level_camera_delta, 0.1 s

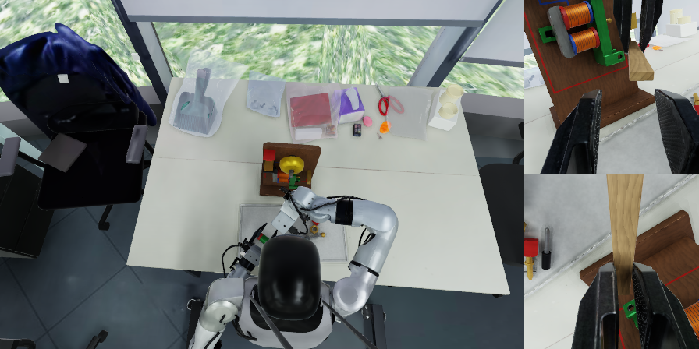R 80 896 298, -10 97 20, -81 -20 56, 11. L 18 914 231, 56 -11 82, 82 21 -53, 33. Camera 1038, -1 91 41, 100 1 0

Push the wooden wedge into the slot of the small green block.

R502500503500500500489 L507497495500501498499
